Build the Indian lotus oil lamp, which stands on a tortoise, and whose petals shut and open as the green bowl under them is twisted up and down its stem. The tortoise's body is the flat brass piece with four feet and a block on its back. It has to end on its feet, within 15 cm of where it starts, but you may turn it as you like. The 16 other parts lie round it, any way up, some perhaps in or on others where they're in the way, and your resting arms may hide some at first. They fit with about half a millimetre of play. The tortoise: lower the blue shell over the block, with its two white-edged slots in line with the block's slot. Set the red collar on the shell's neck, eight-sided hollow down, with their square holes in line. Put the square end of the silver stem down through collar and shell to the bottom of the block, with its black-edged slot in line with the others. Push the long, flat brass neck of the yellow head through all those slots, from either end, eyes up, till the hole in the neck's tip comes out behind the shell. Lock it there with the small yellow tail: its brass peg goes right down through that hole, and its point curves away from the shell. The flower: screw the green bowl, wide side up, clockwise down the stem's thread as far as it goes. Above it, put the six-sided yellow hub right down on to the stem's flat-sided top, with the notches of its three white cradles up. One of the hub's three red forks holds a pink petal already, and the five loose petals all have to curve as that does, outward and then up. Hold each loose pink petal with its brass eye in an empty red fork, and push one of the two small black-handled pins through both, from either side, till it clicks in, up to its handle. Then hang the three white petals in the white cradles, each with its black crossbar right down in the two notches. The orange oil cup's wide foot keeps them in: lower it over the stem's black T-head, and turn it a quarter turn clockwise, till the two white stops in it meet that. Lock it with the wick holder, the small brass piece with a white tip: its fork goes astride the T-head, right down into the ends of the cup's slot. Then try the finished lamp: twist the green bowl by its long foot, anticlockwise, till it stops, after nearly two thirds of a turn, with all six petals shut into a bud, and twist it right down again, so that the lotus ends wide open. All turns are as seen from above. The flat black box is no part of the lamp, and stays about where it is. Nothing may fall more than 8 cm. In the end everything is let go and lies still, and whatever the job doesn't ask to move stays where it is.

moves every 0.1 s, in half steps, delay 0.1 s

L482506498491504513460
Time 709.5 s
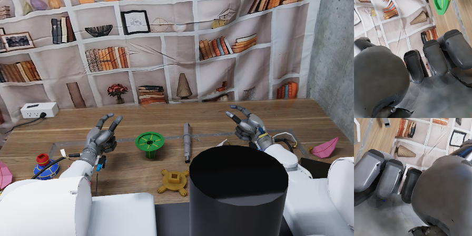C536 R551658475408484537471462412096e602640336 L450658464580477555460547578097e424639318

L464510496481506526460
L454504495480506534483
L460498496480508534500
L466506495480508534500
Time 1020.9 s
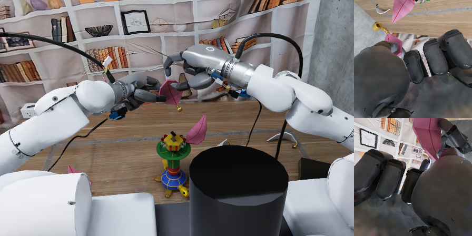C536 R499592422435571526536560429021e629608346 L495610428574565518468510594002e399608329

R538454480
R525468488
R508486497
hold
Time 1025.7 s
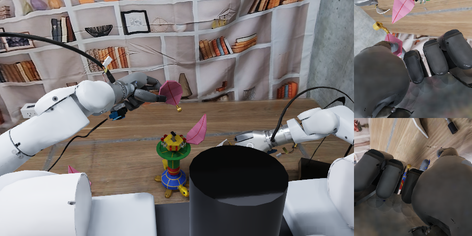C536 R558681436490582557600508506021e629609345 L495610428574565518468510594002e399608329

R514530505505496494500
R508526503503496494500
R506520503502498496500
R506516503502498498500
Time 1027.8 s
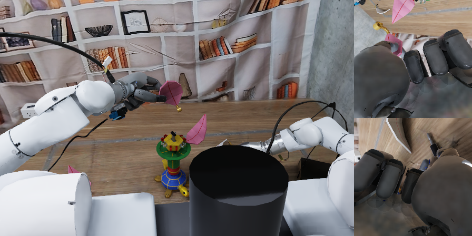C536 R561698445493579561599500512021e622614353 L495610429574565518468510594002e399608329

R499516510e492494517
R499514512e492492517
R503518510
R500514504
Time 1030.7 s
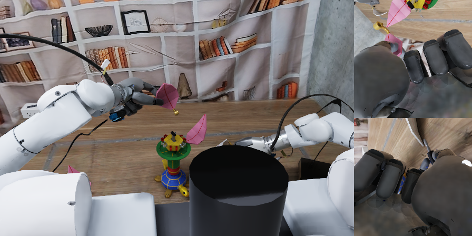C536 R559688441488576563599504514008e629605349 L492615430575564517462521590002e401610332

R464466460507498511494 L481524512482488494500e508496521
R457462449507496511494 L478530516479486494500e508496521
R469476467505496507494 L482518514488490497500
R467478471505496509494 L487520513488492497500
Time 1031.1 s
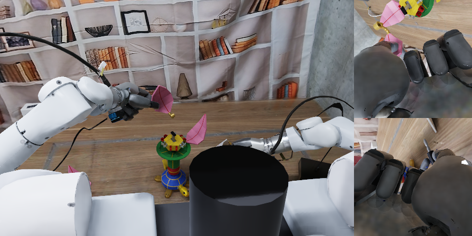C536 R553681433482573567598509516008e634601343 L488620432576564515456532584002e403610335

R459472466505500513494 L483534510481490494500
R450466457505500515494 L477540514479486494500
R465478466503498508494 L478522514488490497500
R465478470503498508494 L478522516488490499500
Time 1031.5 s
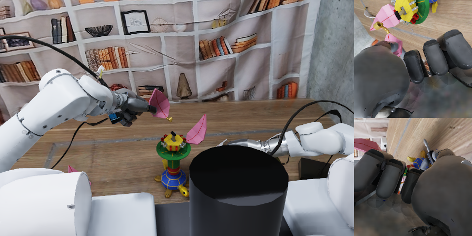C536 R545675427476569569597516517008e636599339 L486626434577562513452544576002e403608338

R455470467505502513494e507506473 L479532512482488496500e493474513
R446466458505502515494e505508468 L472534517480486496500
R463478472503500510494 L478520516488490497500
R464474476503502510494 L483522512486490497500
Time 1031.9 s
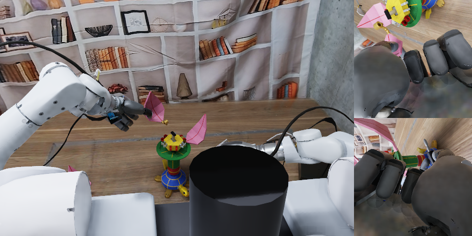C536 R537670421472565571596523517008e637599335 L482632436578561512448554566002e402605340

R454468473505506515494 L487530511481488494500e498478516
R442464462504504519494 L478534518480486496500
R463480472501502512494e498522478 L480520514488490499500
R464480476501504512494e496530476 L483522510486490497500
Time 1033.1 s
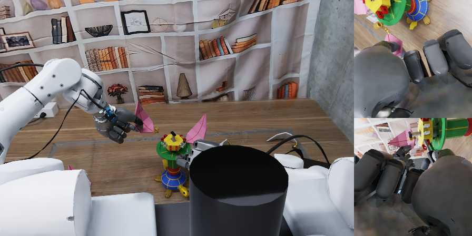C536 R509651409465551579585553503008e632616323 L473649441583555508445578529002e404597349

R449484485494512519494 L498516502494496499500
R452490493492514521494 L511514493
R445492507491522527494 L519514488e488480495
R435506510489524529494 L515512487e486472497
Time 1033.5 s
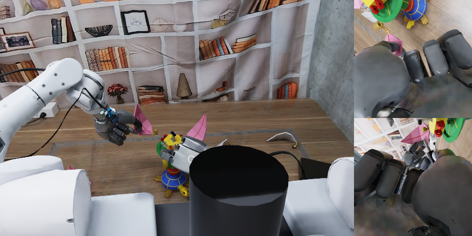C536 R498646408467547582574567491008e622629318 L473652442583555509444579525002e404595350

R436518514485522529494 L499506494
R444530518486518523494 L496500500
R456534522490516517494
R464532520493512511494 Le492476499
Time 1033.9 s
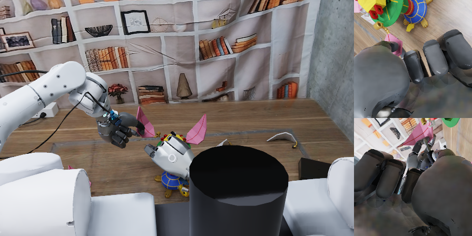C536 R487649412470548583558578475008e605643312 L474653441583556509444579525002e403592350

R477522510495506506494 Le490470499
R489516513496504504494
R492516519498504504494
R492512515498504504494
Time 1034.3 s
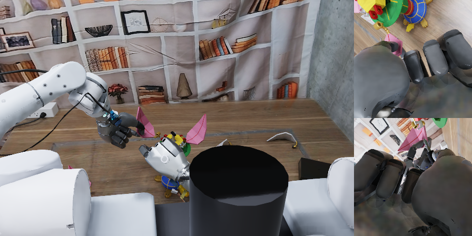C536 R483653415472549582552580470008e597646312 L474654441583556509444579524002e402589350

R499508512
R505502513 Le494476499
R507500513 Le494474499
R509502515
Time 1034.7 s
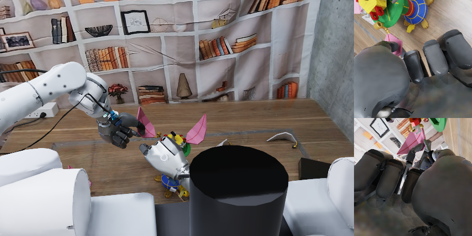C536 R483654418472550582551580468008e596647313 L475654440583555509444579524002e402587350

R509502515
R509502513
R505500509
R502502504
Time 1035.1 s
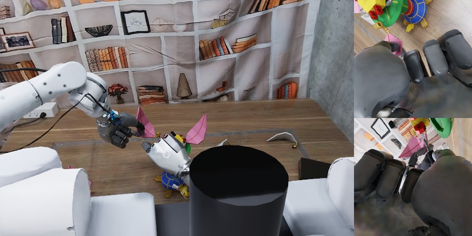C536 R484654420473550582551580468008e596647314 L474654440583556509444579524002e401586350

hold
hold
hold
hold
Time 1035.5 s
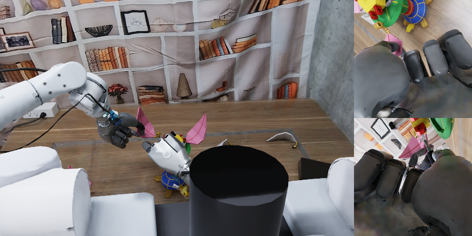C536 R484654420473550582551580468008e596647314 L474654440583556509444579524002e401586350

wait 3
R500500500502502498494 L504498498500498502500
R498500502502506498494 L507496495498496502500
R501502506 L508498497
R503502506 L506500499
R509502509 L506500499e500486504
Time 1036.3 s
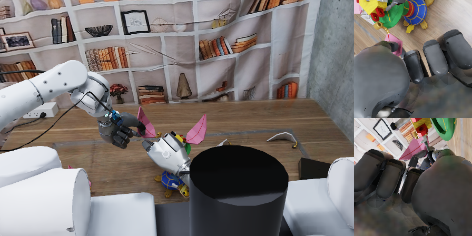C536 R485654421475549583551580468008e595647314 L475653440582556510443579522002e401585350

R509498509 L506502499500498500500e500482504
R505500507 L502502496
L500504496
L504504496
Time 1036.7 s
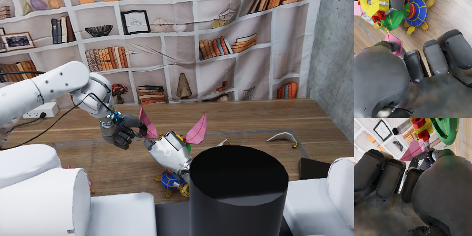C536 R486654423475549583550580468008e596647315 L477653439582556510443579522002e401583351

L506504497
L509506495
L511508493
L511508493e501490506
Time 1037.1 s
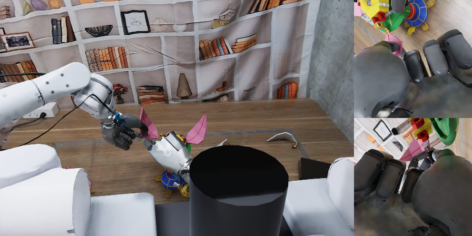C536 R486654423475549583551580468008e596647315 L477654439582556511443579522002e401583351

L513508491e501488506
L500500500500500500500
hold
hold
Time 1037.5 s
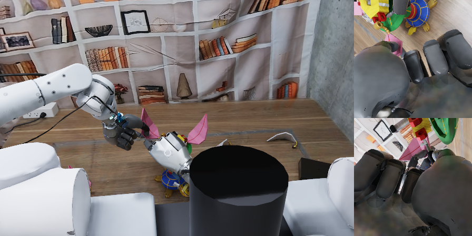C536 R486654423475549583551580468008e596647315 L478654439582556512443579522002e401582351

hold
hold
R504498500498500502494 L498504500496502504500
R508494501496502504494 L494506499491504505500
R506494501 L498502502494504503500
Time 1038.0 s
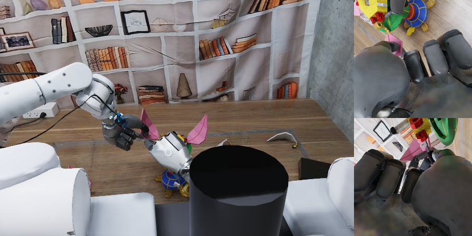C536 R486654423475550583550580467008e596647315 L478654439582557510442579521002e402582352

R500496496 L497498506
L498498504
hold
hold
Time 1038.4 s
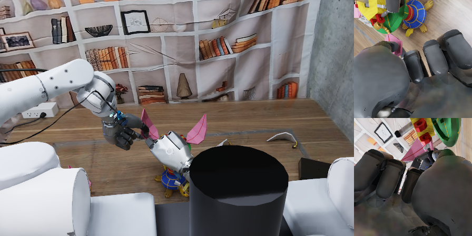C536 R487653423475550583549580466008e596647314 L478655439581558508442579520002e403581353

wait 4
R496500502 L500502500
R494502501 L500502498
R494502501 L505504494
R496502502 L509506493
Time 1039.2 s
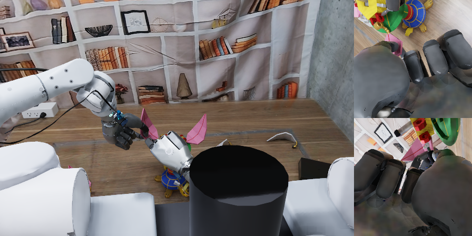C536 R486653423475551583549580466008e596647314 L477654439581558508441578521002e403581353

L513506491
L513506491
L509504493e498490500
L504502496e498490500
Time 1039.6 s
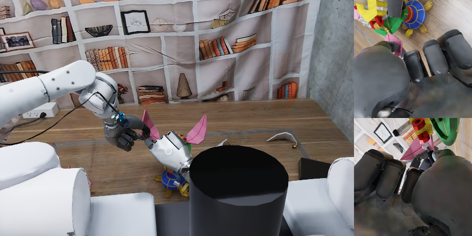C536 R486654423475551583549580466008e595647314 L479655438581558508441578521002e403581353

L502500498
hold
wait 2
L500498500502500498500
hold
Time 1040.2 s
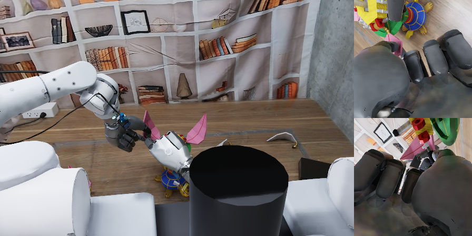C536 R486654423475551583549580466008e595647314 L480656438581558508442579521002e403580354

hold
hold
hold
hold
L500498500
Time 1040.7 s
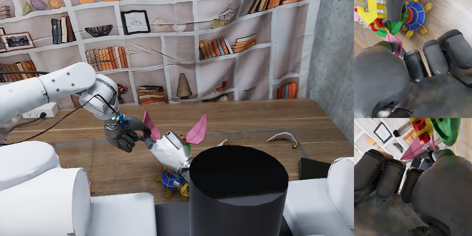C536 R486654423475551583549580466008e595647314 L479656437581558508442579521002e402581353

L498498498502498498500
hold
hold
hold
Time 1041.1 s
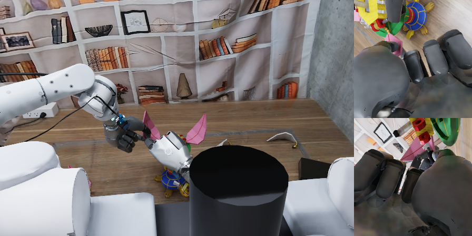C536 R486654423475551583549580466008e595647314 L479655437582557509443579521002e402581352

hold
R504500502
R509498507
R509500509
R509500509
R505500509
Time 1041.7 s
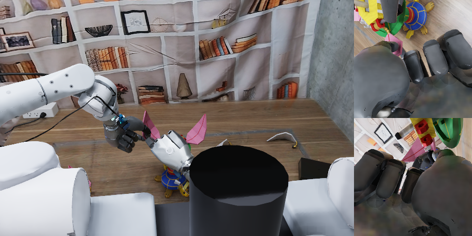C536 R487653424475550583549580466008e596647315 L479655437582557509442579521002e402581352

R507502509
R509500511
R509502511
R509502511
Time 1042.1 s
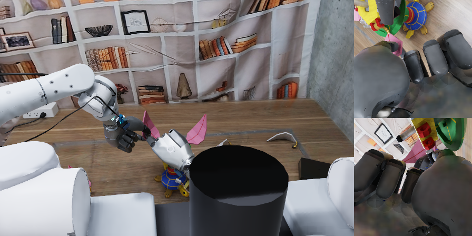C536 R487653425475551583549580466008e596647316 L479655437582557509442579521002e402581352

R509500511
R509500511
R505500509
R503500508
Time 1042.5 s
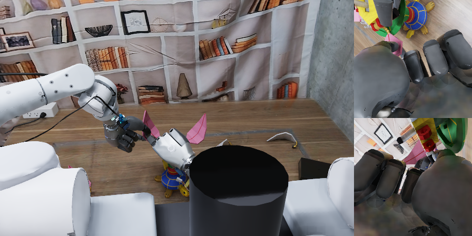C536 R488653426474551582549580466008e596646316 L479655437582557510442579521002e402581352

R500500500
hold
hold
hold
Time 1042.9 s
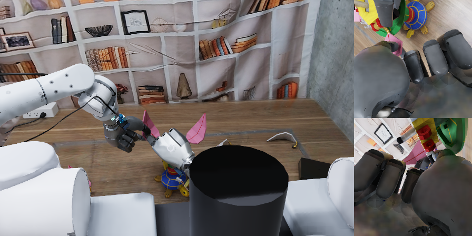C536 R488653426475551583549580466008e596647317 L479655437582557510442579521002e402581352

hold
R502500498498498502494
R502500496
R504500500
R504500504
R503500508
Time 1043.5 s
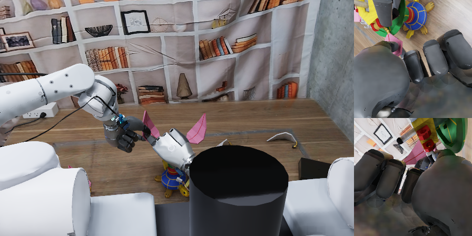C536 R488653426474551582549580466008e596646316 L479655437582557509442579521002e402581352

R505500509
R507500511
R507500513
R507500511
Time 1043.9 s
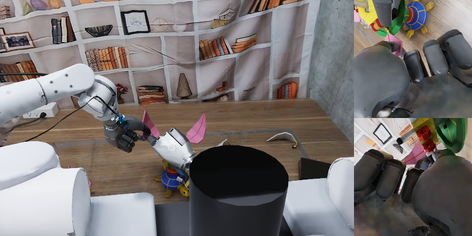C536 R488653426473551582549580466008e596646317 L479655437582557510442579521002e402581352

R500500500
hold
hold
hold
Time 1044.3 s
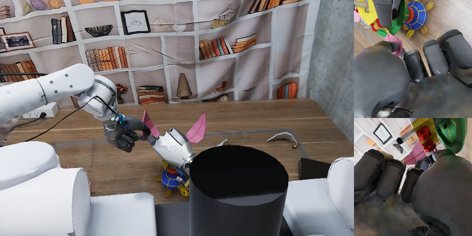C536 R488653426474551582549580466008e596646317 L479655438582557510442579521002e402581352

hold
R495500493
R489500485
R488500483
R488500483
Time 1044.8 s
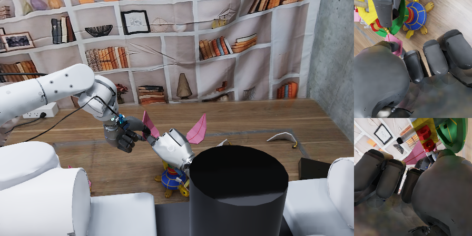C536 R487653426475551582549580465008e596647316 L479655437582557509442579521002e402581352

R488500483 L500500504
R489500485
R489500485
R489500485
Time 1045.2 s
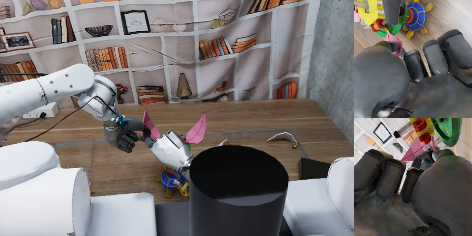C536 R486653424475551582549580465008e595647315 L479655437582557509442579521002e402581352

R491500487
R495498489
R499498492502498500495
R499498492
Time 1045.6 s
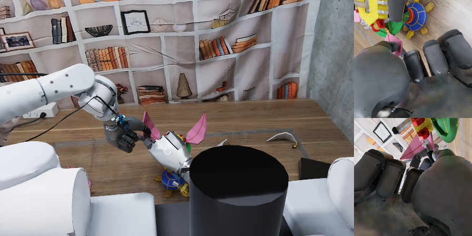C536 R485653422474551582549580466008e595647314 L479655437582557509443579521002e402581352

R499502494
R498504496
R498502496
R496502496
R498502498
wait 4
R500500504
R503502508498500500495
R503502508
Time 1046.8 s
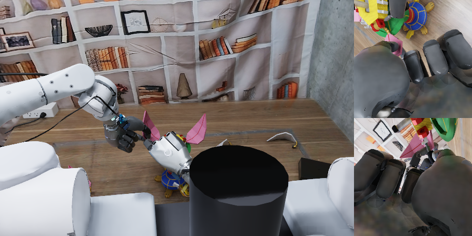C536 R485653421473551582549580466008e596647314 L479655437582557509442579521002e402581352

R505500509
R503500506
R503500506
R504500504
R504500504
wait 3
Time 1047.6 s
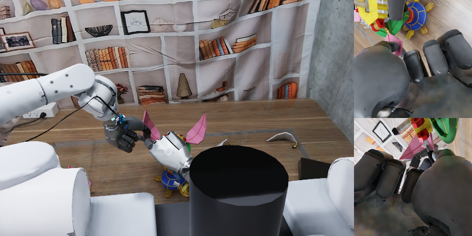C536 R486653422474551582549580466008e596647314 L479655437582557509442579521002e402581352

hold
R502502502
R506502505
R505502507
R503500506
R503500506
R503500508
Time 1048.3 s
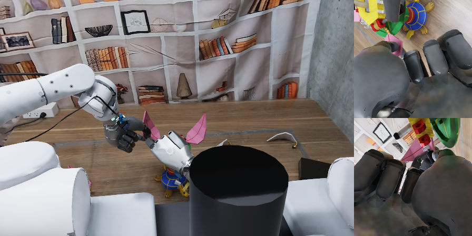C536 R487654424474551582549580466008e596647315 L479655437582557509442579521002e402581352

R505502509
R505502509
R505502509
R505502509
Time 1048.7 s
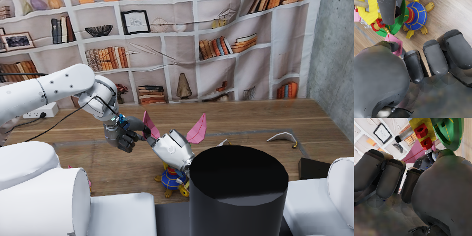C536 R488654425474551582549580466008e596646316 L479655437582557509442579521002e402581352

R505502509
R505502509
R505500511
R507500513
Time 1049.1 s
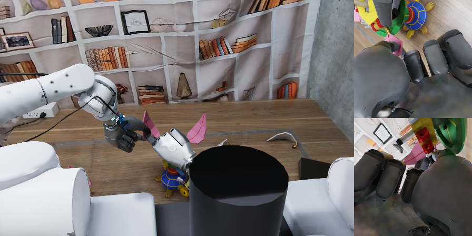C536 R488654426473551582549580466008e597646317 L479655437582557509442579521002e402581352

R500500500
R500500500
R500500500
hold
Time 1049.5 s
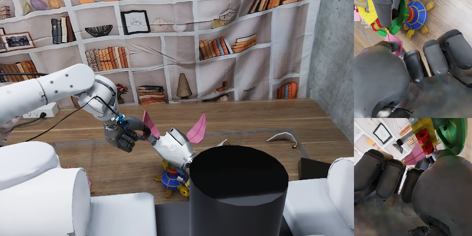C536 R488654427473551582550580466008e597646317 L479655438582557510442579521002e402581352

hold
R496498496498500502495
R495496491496502504495
R498496496
R500496502
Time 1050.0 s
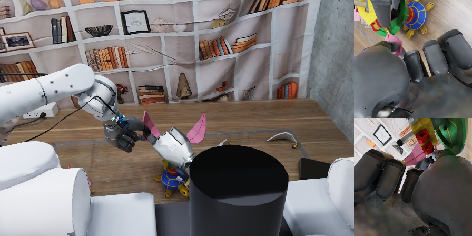C536 R488654427474552581549580465008e596646317 L479655437582557509442579521002e402581352

R502498504
R504500504
R503498506
R505498509
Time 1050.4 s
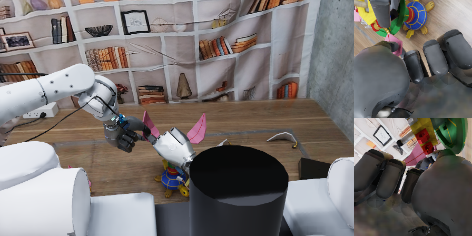C536 R488654427473552581548580464008e596646317 L479655437582557509442579521002e402581352

R505498507
R503498506
R503498506
R503498506
R500500500
hold
